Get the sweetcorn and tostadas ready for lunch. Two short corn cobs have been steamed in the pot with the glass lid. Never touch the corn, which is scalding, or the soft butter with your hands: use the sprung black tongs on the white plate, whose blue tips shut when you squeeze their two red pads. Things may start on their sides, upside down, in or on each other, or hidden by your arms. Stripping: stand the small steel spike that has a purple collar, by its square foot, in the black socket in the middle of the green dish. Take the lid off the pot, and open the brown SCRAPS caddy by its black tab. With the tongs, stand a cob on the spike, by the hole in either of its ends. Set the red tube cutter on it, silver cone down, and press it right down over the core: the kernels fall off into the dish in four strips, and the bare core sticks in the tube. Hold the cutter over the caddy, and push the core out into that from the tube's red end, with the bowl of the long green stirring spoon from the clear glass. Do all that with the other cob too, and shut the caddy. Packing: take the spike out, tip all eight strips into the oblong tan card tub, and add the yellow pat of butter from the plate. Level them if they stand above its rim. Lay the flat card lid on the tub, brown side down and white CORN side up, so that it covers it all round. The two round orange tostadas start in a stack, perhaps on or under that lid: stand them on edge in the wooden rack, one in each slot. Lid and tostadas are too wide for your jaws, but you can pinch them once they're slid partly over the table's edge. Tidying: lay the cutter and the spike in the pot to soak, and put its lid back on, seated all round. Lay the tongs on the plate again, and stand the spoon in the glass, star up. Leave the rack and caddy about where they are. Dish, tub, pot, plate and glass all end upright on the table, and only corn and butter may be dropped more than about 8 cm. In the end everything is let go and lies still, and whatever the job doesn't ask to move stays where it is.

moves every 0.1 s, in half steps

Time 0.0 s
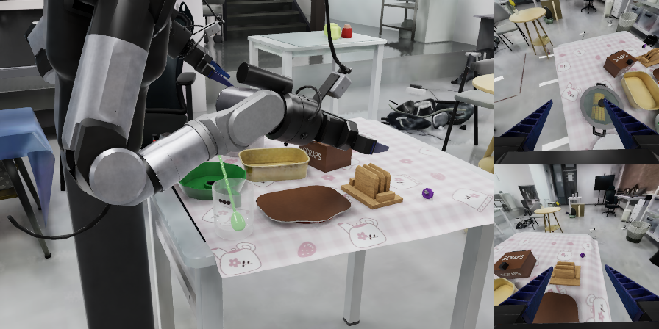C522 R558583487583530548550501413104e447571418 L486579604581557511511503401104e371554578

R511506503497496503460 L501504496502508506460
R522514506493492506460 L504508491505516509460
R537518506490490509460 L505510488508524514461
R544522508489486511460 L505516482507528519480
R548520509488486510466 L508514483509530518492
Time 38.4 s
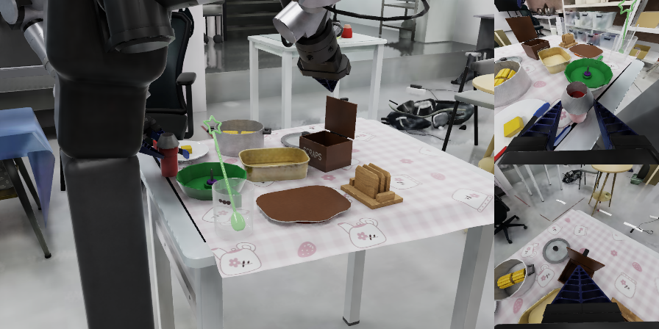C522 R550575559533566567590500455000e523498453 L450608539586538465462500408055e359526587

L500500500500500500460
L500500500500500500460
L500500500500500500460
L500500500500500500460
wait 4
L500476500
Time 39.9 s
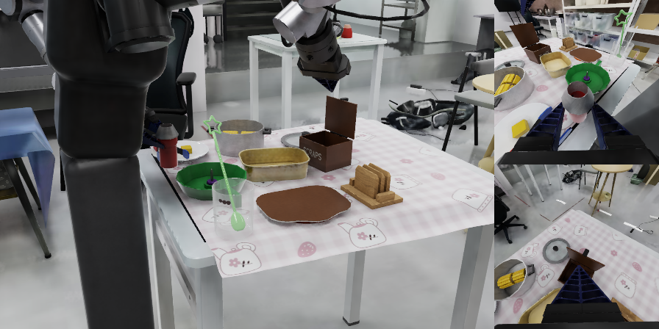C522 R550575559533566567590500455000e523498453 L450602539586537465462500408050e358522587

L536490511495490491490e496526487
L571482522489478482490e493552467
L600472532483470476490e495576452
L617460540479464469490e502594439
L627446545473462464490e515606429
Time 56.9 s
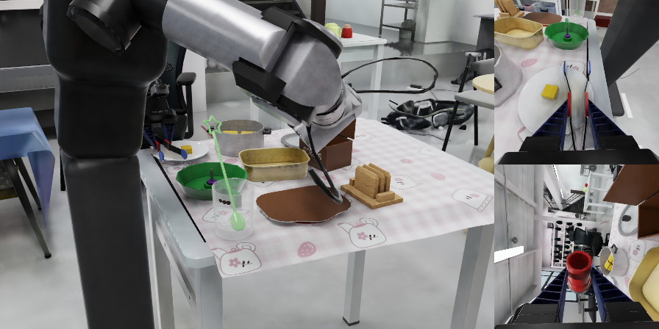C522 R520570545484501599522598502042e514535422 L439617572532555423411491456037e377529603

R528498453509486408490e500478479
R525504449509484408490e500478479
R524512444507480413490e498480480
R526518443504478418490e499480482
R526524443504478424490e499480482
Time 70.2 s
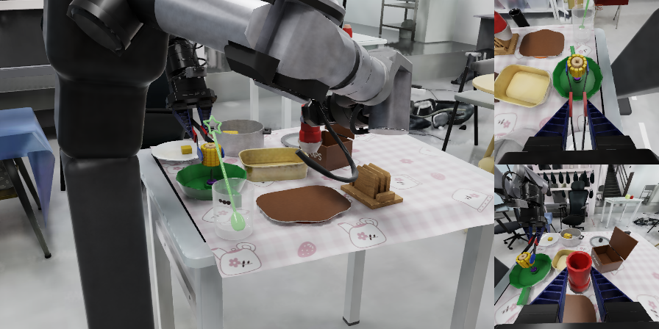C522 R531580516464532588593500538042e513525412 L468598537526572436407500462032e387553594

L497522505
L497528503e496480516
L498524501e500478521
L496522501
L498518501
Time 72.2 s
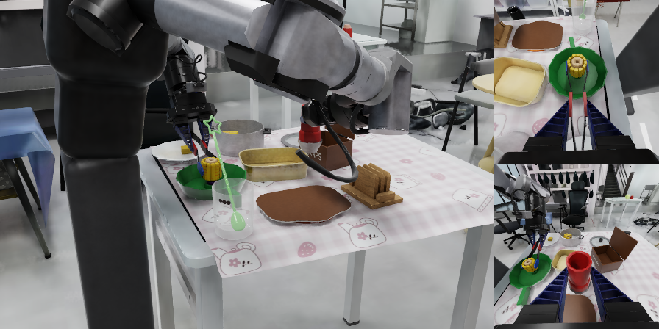C522 R531580516464532588593500538042e513525412 L468607537526572436407500462032e387551596

L500500500500500500514
L500500500500500500507
hold
hold
hold
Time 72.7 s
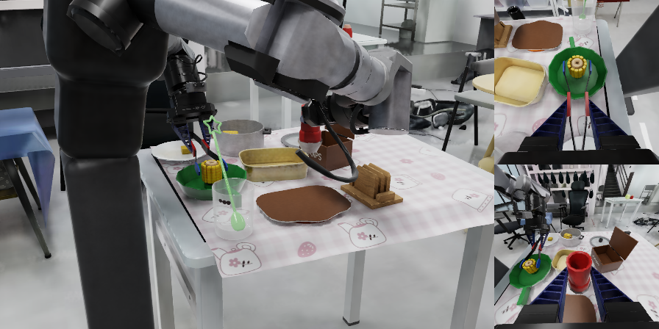C522 R531580516464532588593500538042e513525412 L468607537526572436407500462040e387550596

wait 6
L500478500
L500456500
L501432502
L501418502
L501412502
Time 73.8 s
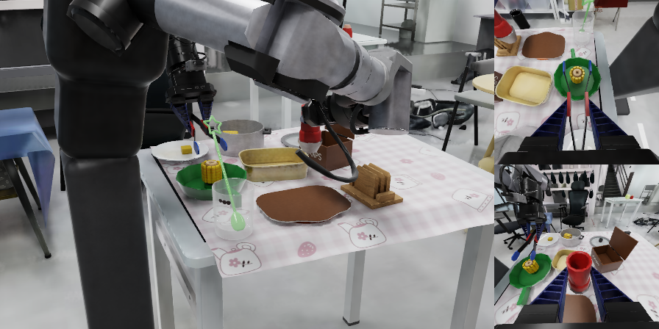C522 R531580516464532588593500538042e513525412 L468592538526572436408499462040e388545600

L500412500e518442543
L501450502512534470500e506452529
L501486502524568439500
L498500499525572435500
L499500498525572435500
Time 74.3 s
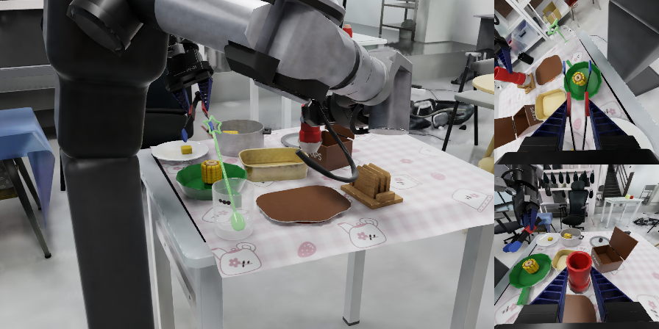C522 R531580516464532588593500538042e513525412 L468583538526572435410542511040e388539604

L498500499526572437500
L498498499526572437500
L498498499525572435500
L499500498525572435500
L500500500526570437500
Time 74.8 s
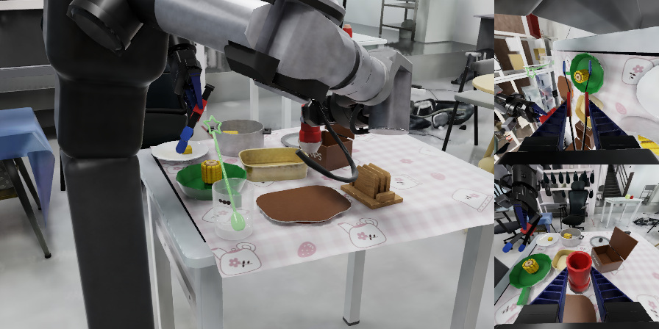C522 R531580516464532588593500538042e513525412 L468583537526572436471569566040e385540603

L500500500526570437500
L498500501526572437500
L498502501526572437500
L501502502513538465500
L501500502501506496500
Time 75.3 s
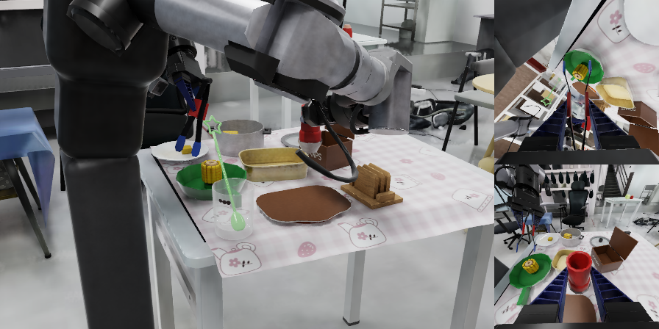C522 R531580516464532588593500538042e513525412 L468583537526572435548549573040e384541601

Le499492504
hold
hold
L509498504500498494500e492504492
L535490519500488479500e473520472
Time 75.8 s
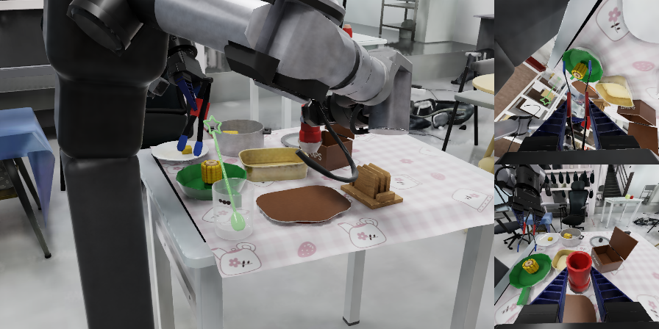C522 R531580516464532588593500538042e513525412 L470583539530571436548546574040e383542599

L564482551504474463500e451538443
L573478590512462455500e436544418
L558480633521452455500e426538398
L526488665531446462500e424526386
L490500673537446475500e436514389
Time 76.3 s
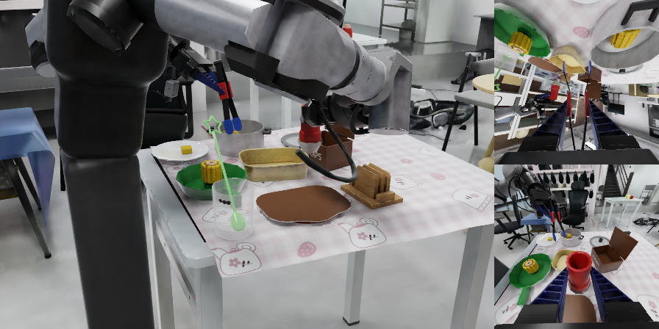C522 R531580516464532588593500538042e513525412 L483579570574560470527513595040e367551578

L466502647532456487500e451502408
L466502593521472494500e471498442
L484502538508488500500e487498477
L496500507
hold
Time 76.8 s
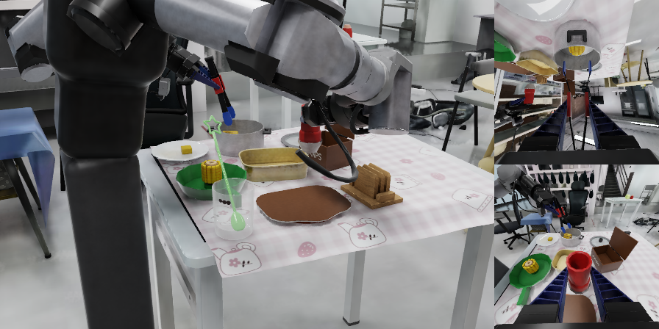C522 R531580516464532588593500538042e513524413 L479579587580559491511501599040e361551566

hold
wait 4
R464496514502488499490e505500511
R377486543502458501490e518498534
R278476552502426501490e532490562
R237472524502410499490e536482577
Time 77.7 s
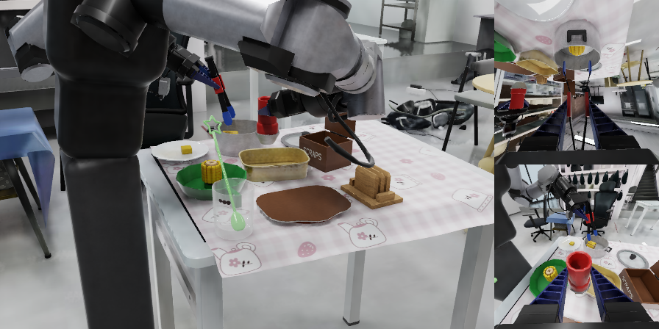C522 R499576523435531569573500568042e517523420 L479579586580559491511501599040e361551567

R264482481499416498490e531478572
R350490467498444499490e518482551
R442498479498476499490e508490521
R490502494
hold
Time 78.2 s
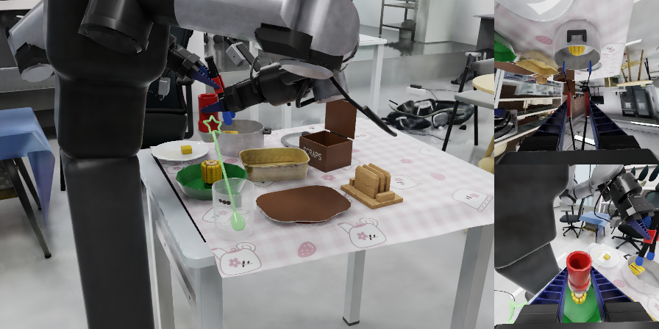C522 R473575519416532544546500589042e521521429 L479579586580559491511501599040e361551567

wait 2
R500512500
R500522500
R499518498
R499514498
R499514498
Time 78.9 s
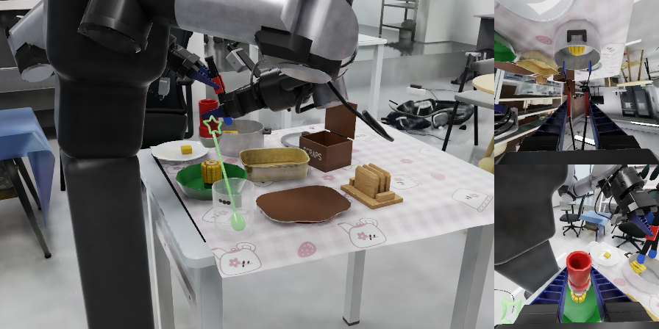C522 R474578520416532544546500589042e521522430 L479579586580559491511501599040e361551567

R499518498
R499518498
R498516499
R498516499
R499510498
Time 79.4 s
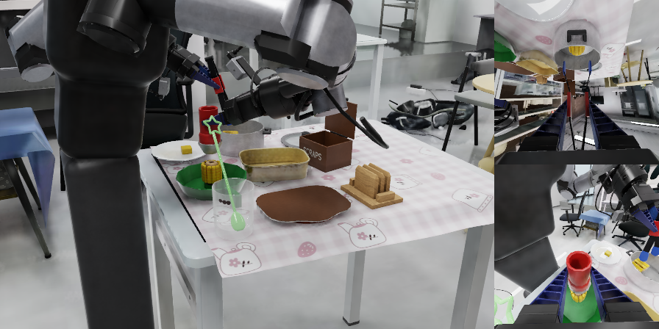C522 R473582520416532544546500589042e520524431 L479579586580559491511501599040e361551567

R499504498
hold
hold
R499506498
R501512496
R501520496
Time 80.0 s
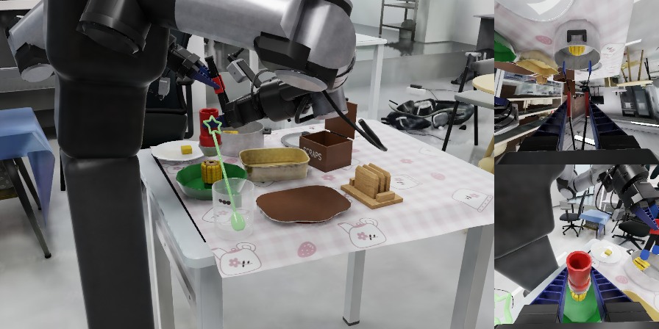C522 R474583519416532544546500589042e520525431 L479579586580559491511501599040e361551567

R499522498
R499524498
R499524498
R499524498
R498524499
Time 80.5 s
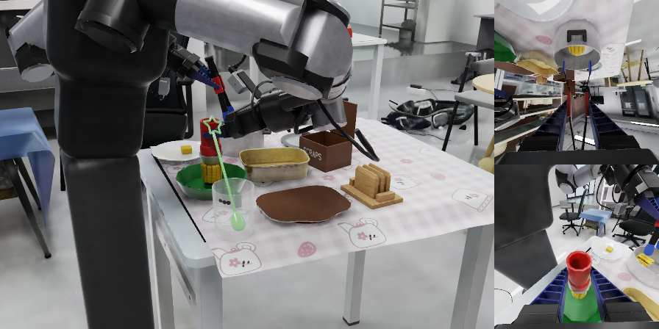C522 R474589519416532544546500589042e519529433 L479579586580559491511501599040e361551567

R499524498
R499526498
R500524500
R499524498
R499524498
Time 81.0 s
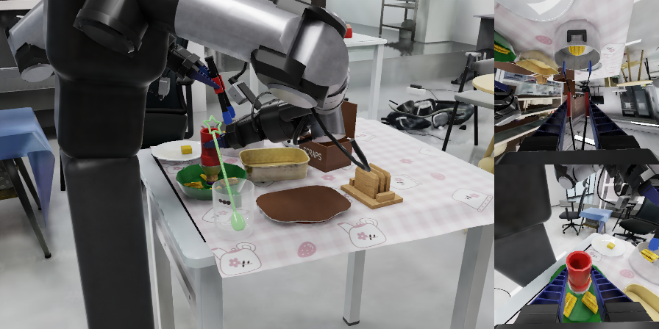C522 R474595519416532544546500589042e518532435 L479579586580559491511501599040e361551567

R499524498
R499524498
R499524498
R499516498
R500506500
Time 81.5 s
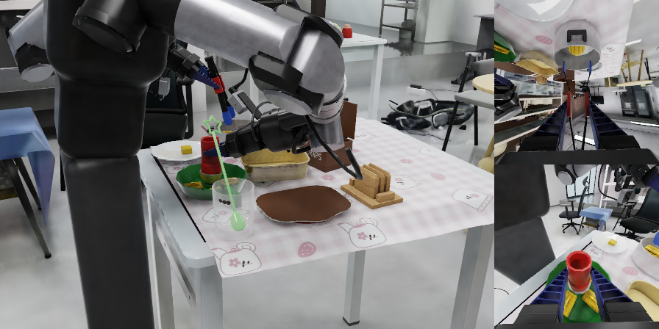C522 R474599519416532544546500589042e518535436 L479579586580559491511501599040e361551567

R500488500
R499474498
R502448499
R501430504
R501414504
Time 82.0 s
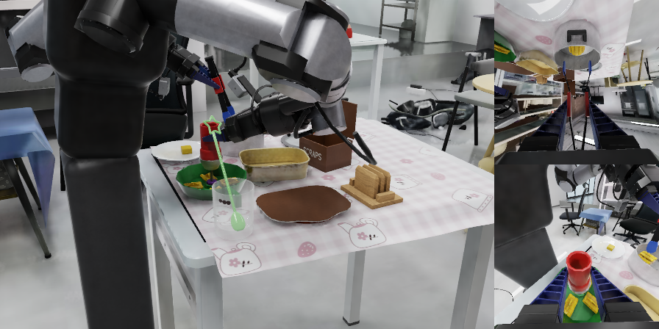C522 R474589519416532544546501589042e519529433 L479579586580559491511501599039e361551567

R499406502
R501442502
R501482502
hold
hold
R504512522502506499490e498514509
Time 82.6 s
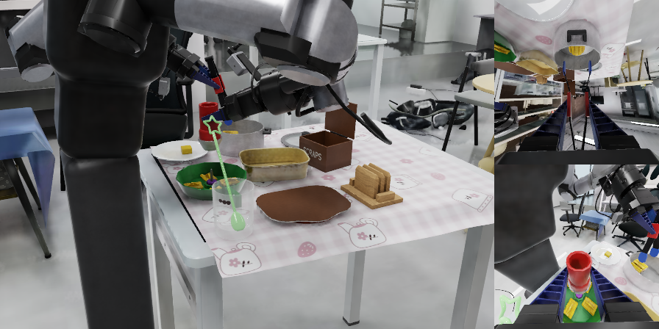C522 R474580520416532544547500588042e520525432 L479579586580559491511501599039e361551567

R515542577502520499490e495542533
R525574632502536499490e486574560
R529588656501544502490e474586572
R524580639499542504490e468578565
R517552591501530502490e474552541
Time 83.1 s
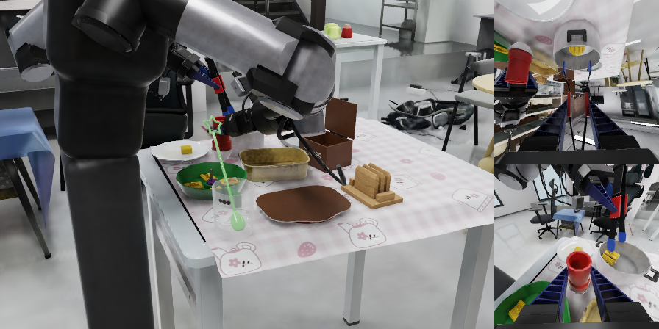C522 R479598552434531568572500570042e516540445 L479579586580559491511501599039e361551567

R508520535500512500490e489520513
R504502507
hold
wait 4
R500508500
R500514500
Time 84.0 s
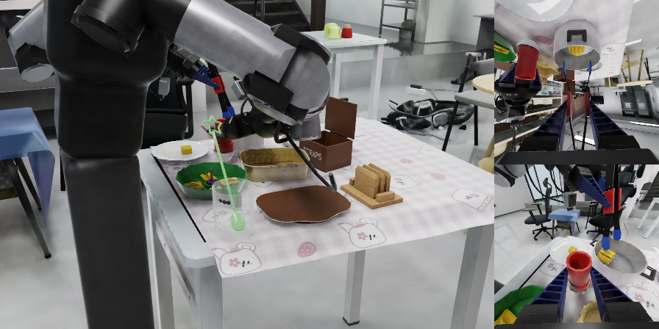C522 R480600554436532570574500568042e514543447 L479579586580559491511501599039e361551567

R500516500
R500512500
R500512500
R499514498
R499514498
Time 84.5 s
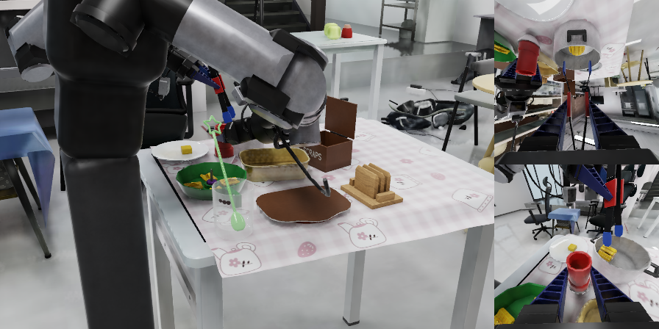C522 R480603554436532570574500568042e513545448 L479579586580559491511501599039e361551567

R500508500
hold
hold
hold
R498500499500500500522
R498500499500500500522
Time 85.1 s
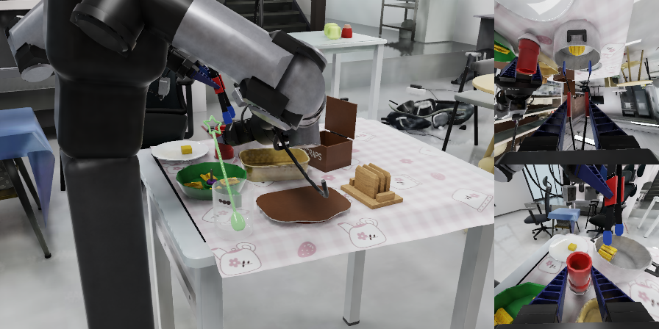C522 R480604554436531570574500568052e513545448 L479579586580559491511501599039e361551567

R499502498500500500519
hold
hold
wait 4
R500474500
R500446500
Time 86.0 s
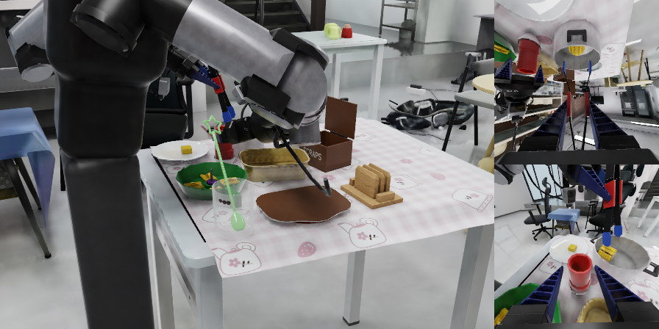C522 R480600554436532570574500567063e514542447 L479579586580559491511501599039e361551567

R504426478493494496500
R508422454484486494500
R513442442481482491500
R513468436479482491500
R512484447483486492500
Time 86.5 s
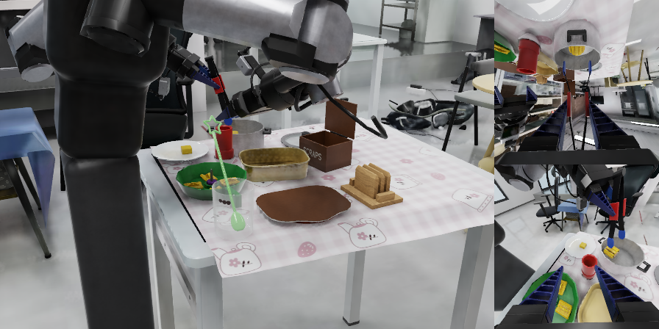C522 R484587541431545557566508575063e522524442 L479579586580559491511501599039e361551567

R512484447483486492500
R511484437479482493500
R513486451483486492500
R517486450481488493500
R516482437477484492500
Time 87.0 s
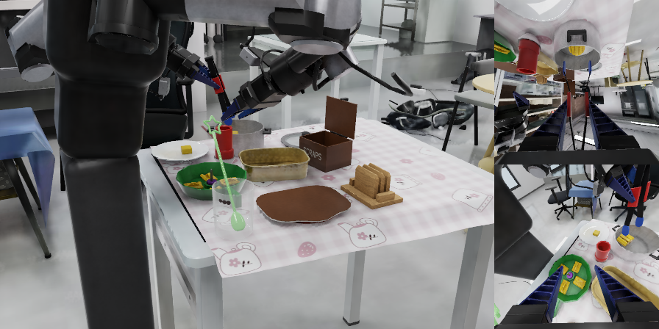C522 R487583526427557538556518581063e524513441 L479579586580559491511501599039e361551567

R517484450483486492500
R517484450483486492500
R518484437477486492500
R518484451483488492500
R517486450484486494500
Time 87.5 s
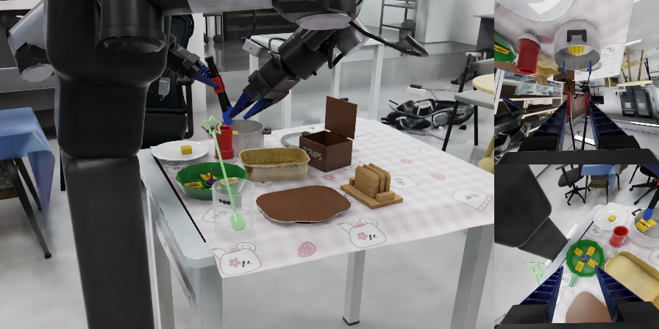C522 R490579512427566518547529584063e524504442 L479579586580559491511501599039e361551567

R518484439479484493500
R517486450481488493500
R517484450481488493500e495456512
R518482437479484491500e494450514
R517484450483488492500
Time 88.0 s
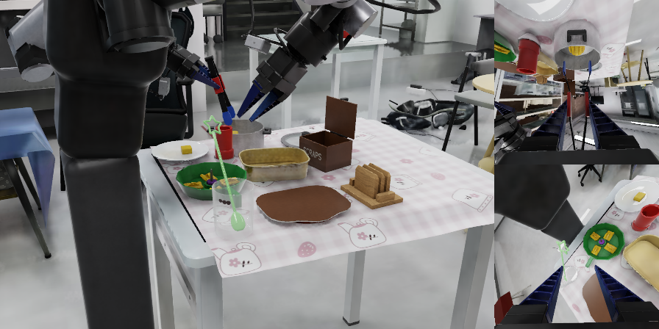C522 R495574497430572497538541583063e523496444 L479579586580559491511501599039e361551567

R500502448484488494500
R489514439481486493500
R487512446484488494500
R482516472491494498500e497488503
R478524488e499496502
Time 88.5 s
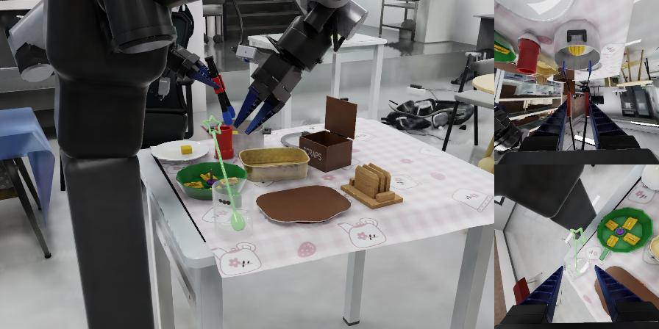C522 R492578487434573483533549581063e523493444 L479579586580559491511501599039e361551567

R477524492
R481520491
R483516492
R488514493
R488512495
